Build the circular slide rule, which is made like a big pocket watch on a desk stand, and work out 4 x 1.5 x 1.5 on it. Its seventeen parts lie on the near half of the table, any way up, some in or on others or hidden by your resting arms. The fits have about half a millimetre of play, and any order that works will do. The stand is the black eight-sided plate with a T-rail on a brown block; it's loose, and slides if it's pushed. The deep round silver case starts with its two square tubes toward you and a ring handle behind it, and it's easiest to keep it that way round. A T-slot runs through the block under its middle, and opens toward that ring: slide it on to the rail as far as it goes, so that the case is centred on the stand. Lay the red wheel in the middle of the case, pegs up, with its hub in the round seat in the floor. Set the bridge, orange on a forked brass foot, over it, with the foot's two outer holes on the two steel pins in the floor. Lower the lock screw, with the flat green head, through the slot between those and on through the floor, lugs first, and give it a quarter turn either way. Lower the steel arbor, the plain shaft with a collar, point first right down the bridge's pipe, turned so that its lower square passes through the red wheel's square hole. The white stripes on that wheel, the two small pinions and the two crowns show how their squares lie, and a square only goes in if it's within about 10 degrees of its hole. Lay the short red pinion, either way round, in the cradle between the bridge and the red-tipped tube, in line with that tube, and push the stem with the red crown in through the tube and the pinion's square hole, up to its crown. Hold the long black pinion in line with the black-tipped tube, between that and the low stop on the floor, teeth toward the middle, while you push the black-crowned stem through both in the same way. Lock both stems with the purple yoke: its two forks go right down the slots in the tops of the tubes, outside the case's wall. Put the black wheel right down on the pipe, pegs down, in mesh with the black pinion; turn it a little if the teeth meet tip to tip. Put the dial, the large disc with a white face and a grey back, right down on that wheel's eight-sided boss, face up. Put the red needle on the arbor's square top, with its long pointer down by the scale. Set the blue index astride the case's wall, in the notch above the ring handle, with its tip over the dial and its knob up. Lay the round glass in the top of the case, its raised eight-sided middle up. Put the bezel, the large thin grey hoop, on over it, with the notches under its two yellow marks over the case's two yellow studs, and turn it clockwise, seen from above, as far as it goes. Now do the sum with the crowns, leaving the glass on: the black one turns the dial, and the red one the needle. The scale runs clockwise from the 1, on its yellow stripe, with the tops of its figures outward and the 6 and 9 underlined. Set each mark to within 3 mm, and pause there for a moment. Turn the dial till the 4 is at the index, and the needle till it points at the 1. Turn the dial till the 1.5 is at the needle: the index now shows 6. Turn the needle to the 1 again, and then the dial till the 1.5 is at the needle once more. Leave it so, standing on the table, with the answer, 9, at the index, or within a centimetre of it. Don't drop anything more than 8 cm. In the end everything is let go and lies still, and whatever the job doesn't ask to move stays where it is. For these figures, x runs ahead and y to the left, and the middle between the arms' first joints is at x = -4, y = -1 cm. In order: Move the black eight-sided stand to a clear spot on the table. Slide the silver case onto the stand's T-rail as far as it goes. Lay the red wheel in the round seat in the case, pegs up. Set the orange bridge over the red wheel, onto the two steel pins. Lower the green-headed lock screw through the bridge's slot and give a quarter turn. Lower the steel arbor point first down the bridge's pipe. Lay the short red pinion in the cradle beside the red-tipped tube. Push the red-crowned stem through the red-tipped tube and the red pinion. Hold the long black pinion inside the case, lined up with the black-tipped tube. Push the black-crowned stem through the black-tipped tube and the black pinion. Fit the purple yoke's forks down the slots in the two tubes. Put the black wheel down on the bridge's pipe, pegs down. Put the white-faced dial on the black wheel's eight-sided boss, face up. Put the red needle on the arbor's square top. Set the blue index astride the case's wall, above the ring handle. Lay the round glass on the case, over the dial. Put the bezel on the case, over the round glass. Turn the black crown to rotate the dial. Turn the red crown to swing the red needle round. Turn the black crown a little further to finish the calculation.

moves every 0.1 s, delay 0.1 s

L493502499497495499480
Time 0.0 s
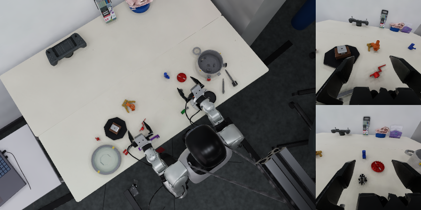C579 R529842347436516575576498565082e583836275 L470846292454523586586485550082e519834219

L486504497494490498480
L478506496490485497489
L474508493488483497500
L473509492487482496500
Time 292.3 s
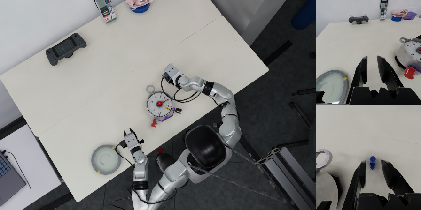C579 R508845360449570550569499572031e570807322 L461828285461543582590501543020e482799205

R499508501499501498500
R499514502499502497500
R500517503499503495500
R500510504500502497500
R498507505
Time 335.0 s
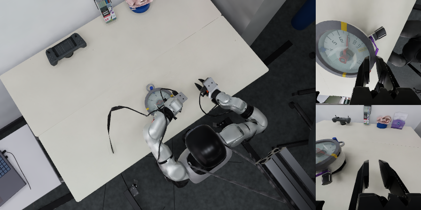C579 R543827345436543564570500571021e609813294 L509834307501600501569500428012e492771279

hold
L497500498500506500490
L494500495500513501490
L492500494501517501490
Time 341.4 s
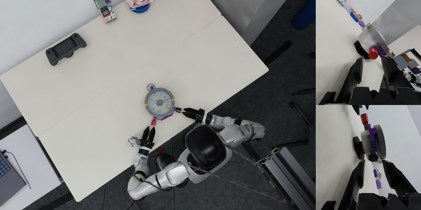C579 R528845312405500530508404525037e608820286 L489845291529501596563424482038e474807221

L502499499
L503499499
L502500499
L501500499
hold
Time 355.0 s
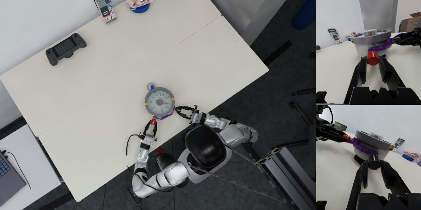C579 R521845314405500532530466589024e602827282 L491846297531501595595506469024e479817222

L501500500479501436500
L502500500479501436500
L502500500479502435500
L502500500479502435500
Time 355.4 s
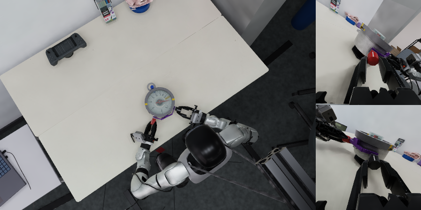C579 R521845314405500532530466589024e602827282 L492845297531501595564426480024e477814221

L502499500486501457500e509508491
L501499499493501479500
L501498500498503496500
hold
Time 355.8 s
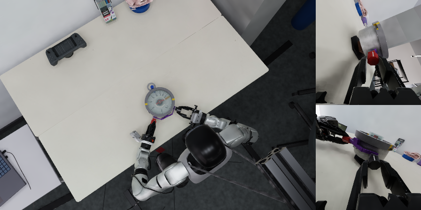C579 R521845314405500532530466589024e602826281 L492845297530501595533406491024e479815219

hold
hold
L501499500505501512500
L501499500509500524500
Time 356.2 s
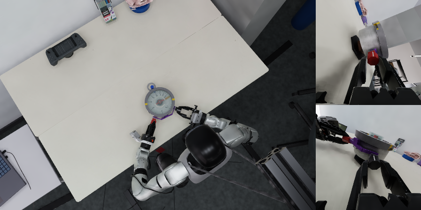C579 R521845314405500532530466589024e602826281 L492845297531501595533406490024e479815219

L501499500508500522500
L501499500504500512500
L501499500501501503500
hold
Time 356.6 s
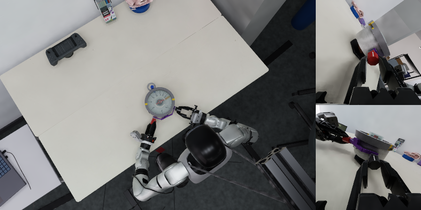C579 R521845314405500532530466589024e602826281 L492845297531501595550415484024e479815218

Le503503498
Le503503498
R500500500479500507500
R500500500457499513500
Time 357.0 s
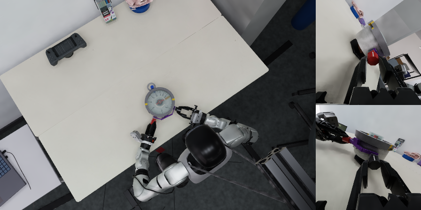C579 R521845314405500532530471591024e602826282 L492845297531501595551415484024e480816218

R500500501442499518500
R500500500438499519500
R500501500437500520500
R499501499437500519500 Le506505497
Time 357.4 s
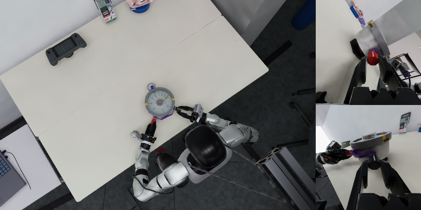C579 R521845313405501531528543586024e602826282 L492845297532501595551415484024e480816218

R499501499437499519500 Le506506496
R499501499437498519500
R499501499437498520500
R499501498437498519500
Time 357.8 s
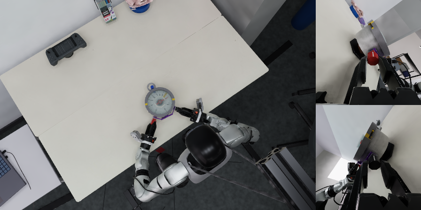C579 R521844313405500531511594532024e603826282 L492845297532501595551415484024e481817217

R499501498458498512500
R499500499480498506500e498503496
R499500499495498501517e498503495
R499501499498498500517
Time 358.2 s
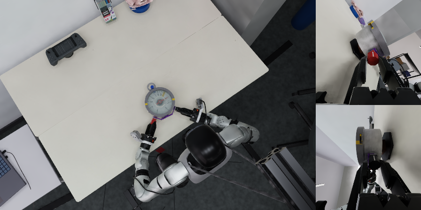C579 R521844313405499530498600496029e603826282 L492845297532501595550415484024e481817217

R500502500500499498512
R500502501
hold
hold
